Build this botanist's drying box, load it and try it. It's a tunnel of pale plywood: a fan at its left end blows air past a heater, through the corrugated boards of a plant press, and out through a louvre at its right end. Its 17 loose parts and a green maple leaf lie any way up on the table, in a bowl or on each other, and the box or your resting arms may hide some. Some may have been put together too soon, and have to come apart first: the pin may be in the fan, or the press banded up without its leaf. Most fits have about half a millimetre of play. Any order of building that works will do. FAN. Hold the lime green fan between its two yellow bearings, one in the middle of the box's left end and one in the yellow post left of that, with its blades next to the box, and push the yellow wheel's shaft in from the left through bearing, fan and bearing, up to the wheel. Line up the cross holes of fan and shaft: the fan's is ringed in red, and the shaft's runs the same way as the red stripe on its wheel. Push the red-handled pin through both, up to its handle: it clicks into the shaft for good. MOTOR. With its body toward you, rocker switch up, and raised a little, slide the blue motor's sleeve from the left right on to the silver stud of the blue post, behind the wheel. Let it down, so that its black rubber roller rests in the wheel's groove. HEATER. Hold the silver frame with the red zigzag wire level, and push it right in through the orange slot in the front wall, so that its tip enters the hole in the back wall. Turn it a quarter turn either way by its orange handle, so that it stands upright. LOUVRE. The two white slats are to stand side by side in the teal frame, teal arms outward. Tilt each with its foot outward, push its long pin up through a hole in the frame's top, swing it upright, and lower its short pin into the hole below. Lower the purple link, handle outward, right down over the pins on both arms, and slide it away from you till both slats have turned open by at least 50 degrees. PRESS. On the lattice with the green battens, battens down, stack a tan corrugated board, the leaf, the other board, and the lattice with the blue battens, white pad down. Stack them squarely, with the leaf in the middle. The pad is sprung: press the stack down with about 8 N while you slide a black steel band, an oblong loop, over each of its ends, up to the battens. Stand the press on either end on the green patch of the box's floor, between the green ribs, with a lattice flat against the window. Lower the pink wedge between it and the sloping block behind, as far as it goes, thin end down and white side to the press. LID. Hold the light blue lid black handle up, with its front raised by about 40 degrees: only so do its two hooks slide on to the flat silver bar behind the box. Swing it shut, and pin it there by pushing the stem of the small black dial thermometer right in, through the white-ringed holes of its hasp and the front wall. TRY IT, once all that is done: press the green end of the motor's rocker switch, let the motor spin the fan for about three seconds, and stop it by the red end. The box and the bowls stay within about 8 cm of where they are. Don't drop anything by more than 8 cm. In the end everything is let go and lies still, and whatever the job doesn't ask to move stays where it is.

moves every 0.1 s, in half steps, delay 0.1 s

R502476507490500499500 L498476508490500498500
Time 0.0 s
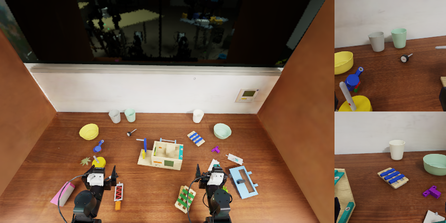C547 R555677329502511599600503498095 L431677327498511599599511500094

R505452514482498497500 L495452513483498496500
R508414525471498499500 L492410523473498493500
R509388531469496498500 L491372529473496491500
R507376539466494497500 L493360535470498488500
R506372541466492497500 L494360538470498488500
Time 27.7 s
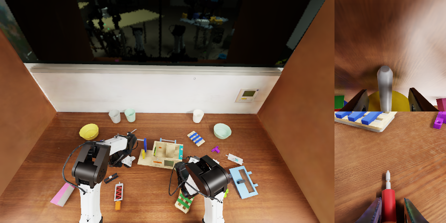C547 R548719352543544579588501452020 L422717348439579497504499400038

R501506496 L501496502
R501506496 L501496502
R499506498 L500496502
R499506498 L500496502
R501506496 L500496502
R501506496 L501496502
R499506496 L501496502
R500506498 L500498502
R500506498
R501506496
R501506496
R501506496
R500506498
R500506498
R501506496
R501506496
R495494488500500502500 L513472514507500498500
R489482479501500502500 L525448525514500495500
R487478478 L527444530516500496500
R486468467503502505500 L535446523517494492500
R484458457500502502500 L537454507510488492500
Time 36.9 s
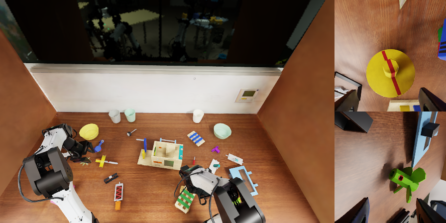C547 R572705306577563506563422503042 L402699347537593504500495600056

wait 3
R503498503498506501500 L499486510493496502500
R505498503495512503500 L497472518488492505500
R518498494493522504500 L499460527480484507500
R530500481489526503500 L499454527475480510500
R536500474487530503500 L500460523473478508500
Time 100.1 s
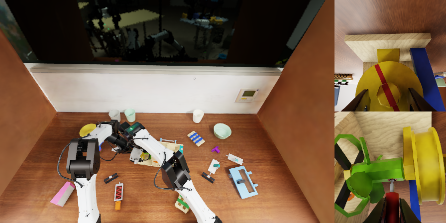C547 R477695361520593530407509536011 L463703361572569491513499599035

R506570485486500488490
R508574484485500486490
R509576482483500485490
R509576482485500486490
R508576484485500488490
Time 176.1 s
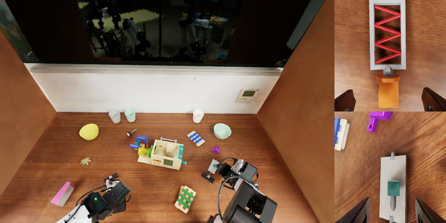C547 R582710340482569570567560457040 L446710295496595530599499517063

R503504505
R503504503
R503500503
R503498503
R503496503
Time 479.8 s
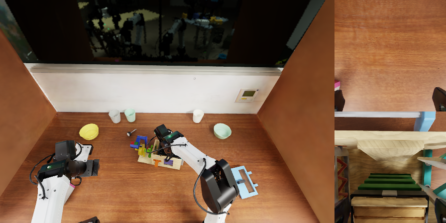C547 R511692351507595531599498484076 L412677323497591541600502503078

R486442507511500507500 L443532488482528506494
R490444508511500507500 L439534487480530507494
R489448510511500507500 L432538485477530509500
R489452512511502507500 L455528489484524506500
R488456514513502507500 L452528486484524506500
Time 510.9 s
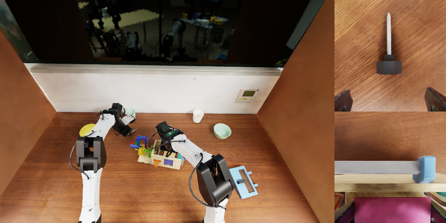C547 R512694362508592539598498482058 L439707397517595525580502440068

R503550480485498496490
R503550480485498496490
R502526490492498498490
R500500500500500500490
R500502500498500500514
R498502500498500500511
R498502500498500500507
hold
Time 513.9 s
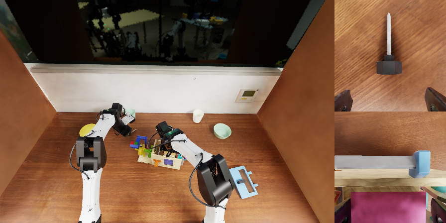C547 R513694360510593536598496482068 L439707397517595525580502440068

R506400485509500504500
R517382490511500505500
R514390495513500505500
R508408500511500505500
R506442500507500504500
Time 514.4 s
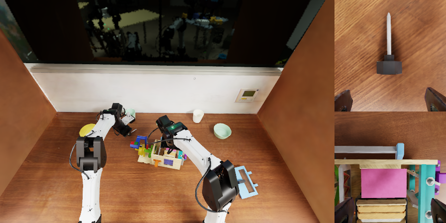C547 R514677357510593536598497482068 L439707397517595525580502440068

R506464500507500504500
R507478498506500501500
R507480498
R507478498
R507480498
R507480498
R507484498
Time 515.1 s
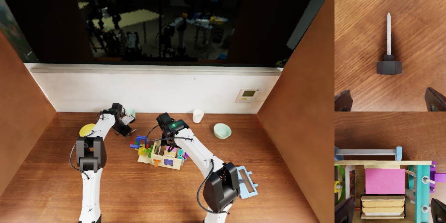C547 R514674357508592538598498482068 L439707397517595526580502440068

R506494500
R504502499
R504504499
R502504499
R502504499
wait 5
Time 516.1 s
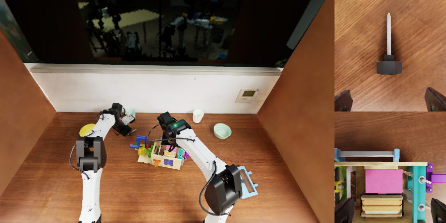C547 R515672357508592539598498482068 L439707397517595526580502440068

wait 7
L504502507502500499500
L508504517504500499500
L512518519
L513528520501500496500
L512534511
L507530506497498497500
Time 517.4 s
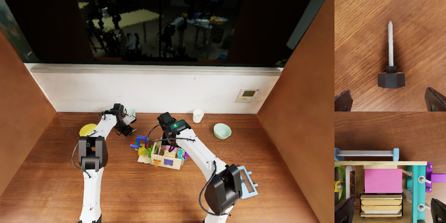C547 R515673357509592538598498482068 L440710400517595527579503439068

L506524500
L506522500
L506520500
L505520497495498497500
L504524493492496498500
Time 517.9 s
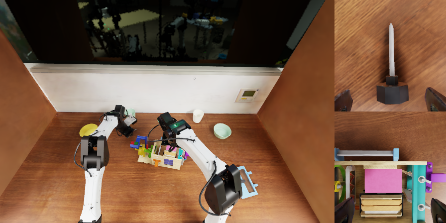C547 R515673357509592538598498482068 L441714401517595527579503439068

L504526493492496498500
L503516495495496497500
L502504499
hold
hold
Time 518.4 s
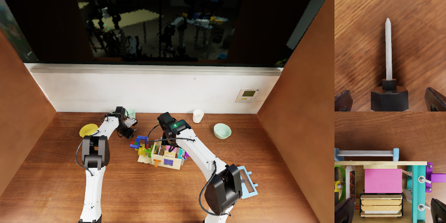C547 R515673357509592538598498482068 L441718401518595525579501439068

hold
L502500499499498498460
L502500499498498500460
L500500498500498500479
L500500498500500500495
L500502498500500500495
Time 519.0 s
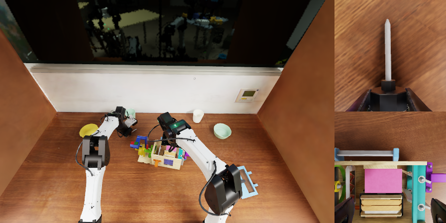C547 R515673357509592538598498482068 L441718400518595524580500440030

L500502498500500500495
L500500498500500500505
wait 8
R521516489500508498500 L500472498502500500500
R543530478503516495500 L500442498506500500500
R540524479505516495500 L500436500506500500500
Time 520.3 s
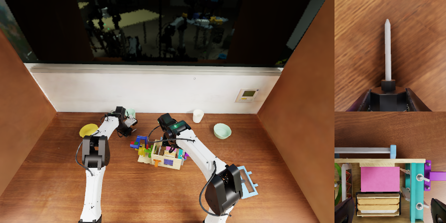C547 R517676355510592537598496481068 L441718400518595524580500440030

R549510479513522497500 L499436481505496497500
R559508480519526497500 L496438468505494495500
R562508477517528496500 L493440463505492495500
R566510476518530494494 L491438454508488492500
R568514476520532495494 L488440441511484490500
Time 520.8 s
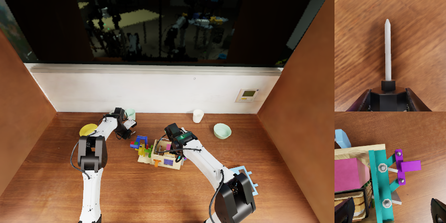C547 R529682349520590540594493467066 L442714392519596522582497442030

R569514474520532495500 L488440435509482490500
R568512476520532495500 L486440434509480490500
R568512478520530493500 L488444435511480488500
R570514475518532492500 L490450427509480488500
R547506485516524496500 L492458452509484490500
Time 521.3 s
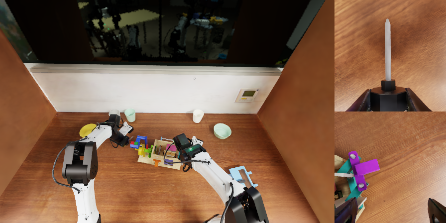C547 R543688342532585543586493450063 L442709374523594526587493451030

R547506485516524496495 L491458454509484490500
R554510483518526494495 L491460446509482490500
R567518474518530492500 L490460427507480487500
R547508485516522496500 L491460456509484490500
R548508483516522496500 L492462457509484490500
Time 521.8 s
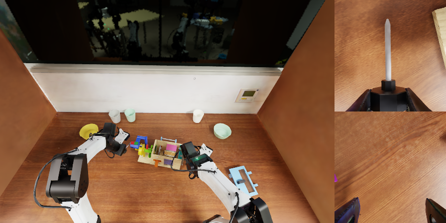C547 R553692337540581543578494438059 L442706362525592529590489458030

R554510483516524494500 L493466447509482490500
R565516471517528492500 L492466426507480487500
R567518472517530492500 L492460428509480488500
R570518470518530492500 L494462428509478488500
R570518470518530492500 L496466429507478487500
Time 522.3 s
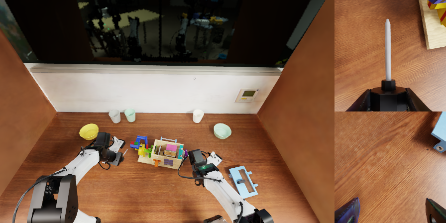C547 R564696331550576543567497426059 L441703346528590534593484467030

R570520468517530490495 L494470426505478487500
R570520468515530489495 L494472426505480487500
R568520468513528489500 L494476426503480486500
R571520465513528489500 L497472448505484489500
R572520463513528489500 L500470467507486489500
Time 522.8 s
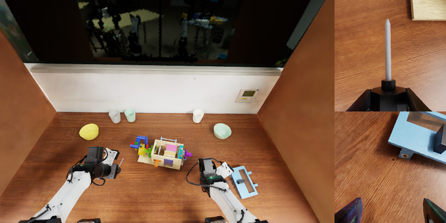C547 R579702325562569539551503414054 L441699330530587540595477478030

R565520465509524490500 L501470480506490491500
R561526464504522491500 L497480487503492495500
R559534462502522492500 L497486497503494497500
R554540460498520493500 L494492499
R549538463497518495500 L494492499
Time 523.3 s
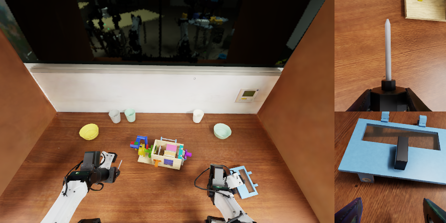C547 R593708317572562532533510406054 L442696326531585543595474481030

R545530468499516496500 L494492500
R528520480499510498500 L494492500
R514504502498502500500 L496492501
R509488523504498501500 L498494501
R510478534508498500500 L500496502
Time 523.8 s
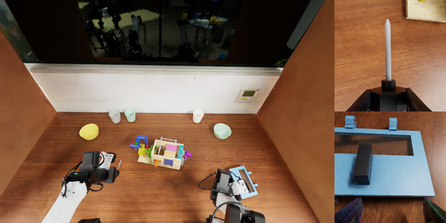C547 R600713312576560524523509403054 L442695326531584544595474483030

R510472540511496499500 L499496504
R510472540511496499500 L500496502
R509474537509498498500 L500496502
R510472540511498499500 L500496502
R511472538511498499500 L500496502
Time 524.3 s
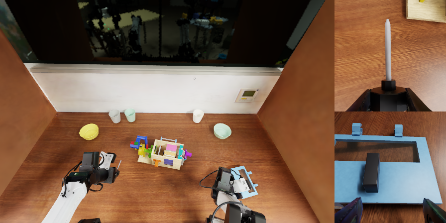C547 R601710315576559526523512404054 L441695326531584544595474483030

R509476535509498498500 L500496502
R508478533509498498500 L499496504
R507480529507498498500 L499496504
R506482526506498500500 L501496504
R506482526506498500500 L501496504
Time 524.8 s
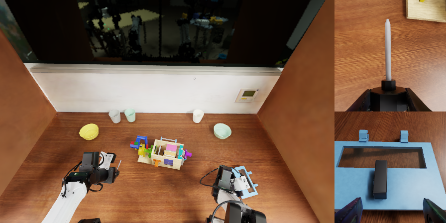C547 R602709316576559527523513404054 L441695325531584544595474483030

R506482526506498500500 L501496504
R504486524506498500500 L501496504
R502490517 L501496502
R502496509 L500498502
R500496506
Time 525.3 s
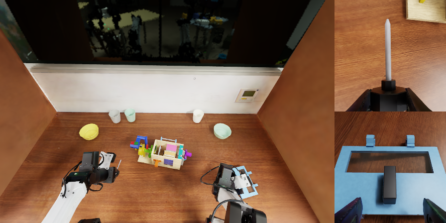C547 R603707319576558528524515404054 L441695326531584544595474483030

R501496504
hold
hold
hold
R509512498498500500500
R517526496
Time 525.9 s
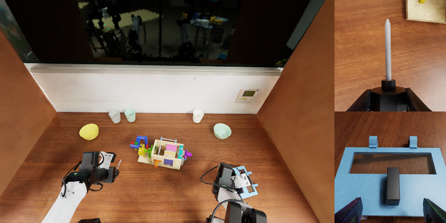C547 R603706320576557529524517404054 L441695326531584544595474483030

R521532497493500502500
R517536496491498504500
R515528500493496502500
R514520503496496501500
R508516502496496501500
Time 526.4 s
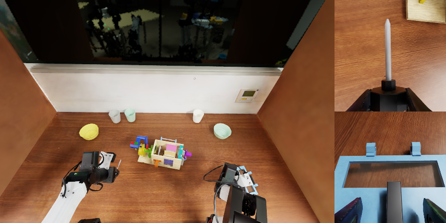C547 R608710322577556529523518404054 L441695326531584544595474483030

R508514502
R509512504
R511514505
R509514504
R506512501
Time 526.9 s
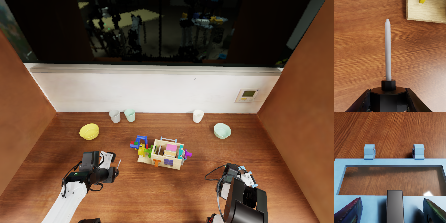C547 R611712323577557529524517404054 L441695326531584544595474483030

R500508498
R499504498
hold
hold
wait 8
R499502498500500500460
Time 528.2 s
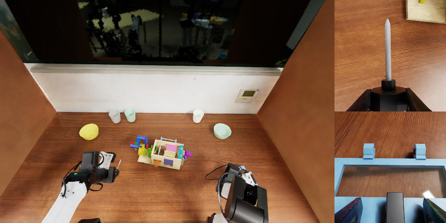C547 R611713323577557529525516404054 L441695326531584544595474483030

R499502498500500500460
R499502498500500500473
R499504498498500500491
R499504498498500500493
R499504498500500500493
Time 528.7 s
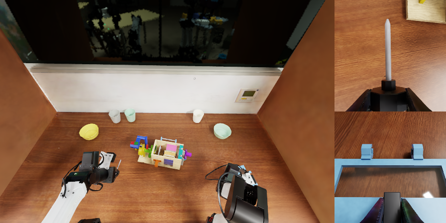C547 R611713323577557530525516404014 L441695326531584544595474483030

R499502498500502500493
R499502498
hold
hold
hold
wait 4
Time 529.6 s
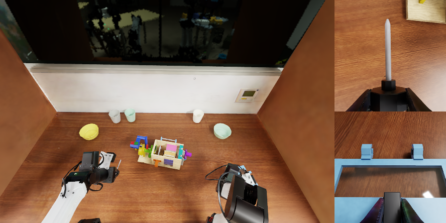C547 R612713323577557529524516404014 L441695326531584544595474483030

hold
R501476504502498500490
R502452509504498499490
R490428531508490500490
R483410560515482500490
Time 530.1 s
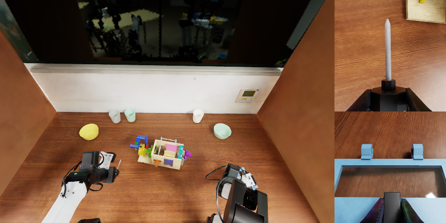C547 R610712320576560525523511403014 L441695326531584544595474483030

R477400591518474501490
R469404604518470503490
R466418599515470504490
R459432597511468505490
R452442599506468508490
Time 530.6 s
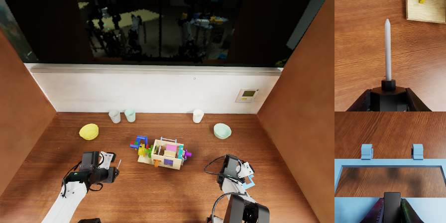C547 R603701332567565535537512408014 L441695326531584544595474483030

R448450596504468507490
R445448593504468507490
R441444586504468507490
R438438589507468506490
R456444573510476502490
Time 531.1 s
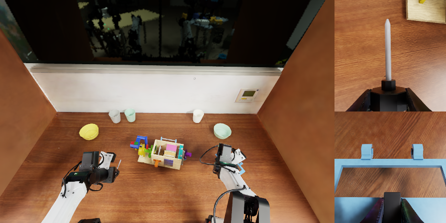C547 R593697344557571542551510415014 L441695326531584544595474483030

R452446566507476504490
R443446562503474503490
R430438573505470505490
R446444565509476504490
R444444558507476504490
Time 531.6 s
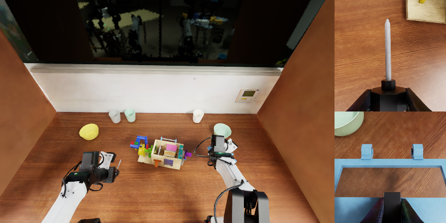C547 R582690354547574548563510423014 L441695326531584544595474483030

R435444553505474503490
R421438560505468505490
R441444553509476504490
R438444548507476504490
R429444542503474505490
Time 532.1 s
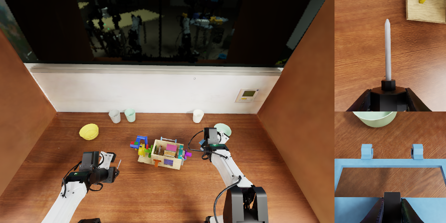C547 R571685359539577550572508431014 L441695326531584544595474483030

R413438548503468505490
R433444543509476506490
R433444536507476506490
R425446528503474505490
R409438534502468507490
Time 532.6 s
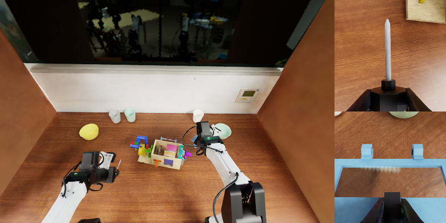C547 R560680362531580551580507440014 L441695326531584544595474483030

R428444531506474508490
R430446525506476508490
R421446517502474507490
R405440517502468507490
R425446520506476508490
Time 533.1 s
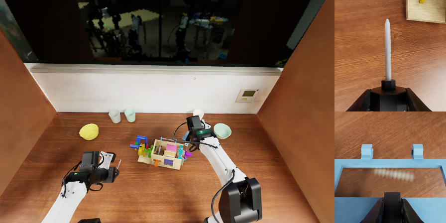C547 R546675363522584550588505452014 L441695326531584544595474483030

R427448512506476508490
R421450502502474507490
R405444498502468509490
R424448505504474509490
R428450500504476509490
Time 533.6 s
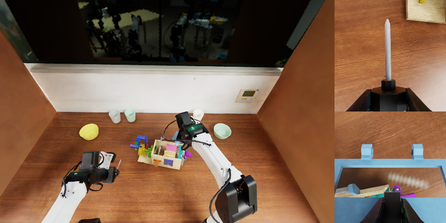C547 R531668362512586549594506466014 L441695326531584544595474483030

R422452490500474508490
R405450484499468510490
R425454493503474511490
R427460487501474513490
R423464478497472512490
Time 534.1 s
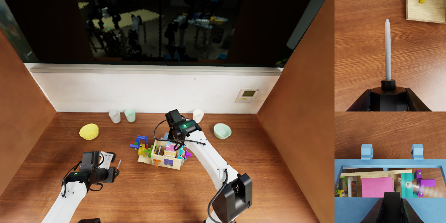C547 R519664357505589545597506478014 L441695326531584544595474483030

R412464473497468514490
R414470472498468516490
R424476472497472518490
R443480481498478514490
R465490493499486510490
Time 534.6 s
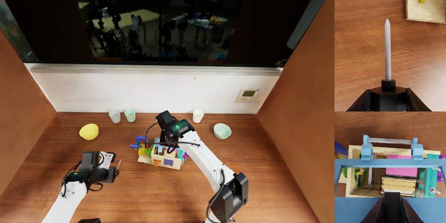C547 R507664351495592539599509492014 L441695326531584544595474483030

R481500503498490508490
R488506505499492506490
R490510506497492505490
R493510504497494503490
R495514505497494503490
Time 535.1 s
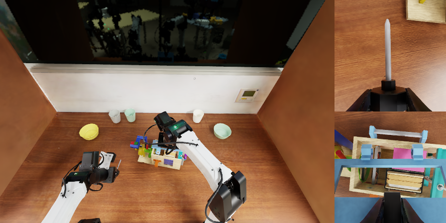C547 R506666350494593537599509493014 L441695326531584544595474483030

R497510505499496504490
R496510509499496504490
R493508513499494504490
R493510513499494506490
R491504510500494506490
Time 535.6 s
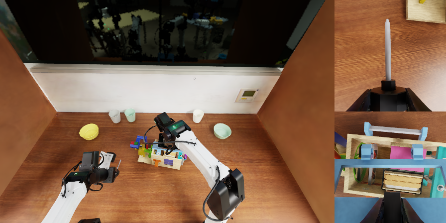C547 R507669351496594534599507493014 L441695326531584544595474483030

R492498508502494507490
R492496506502494507490
R492496506502494507490
R492494506502494507490
R493494504503494505490
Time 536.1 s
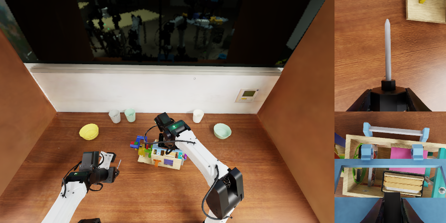C547 R507670351495594534599508493014 L441695326531584544595474483030

R495494503501496504490
R496494501
R498494501
R498494501
R500494502
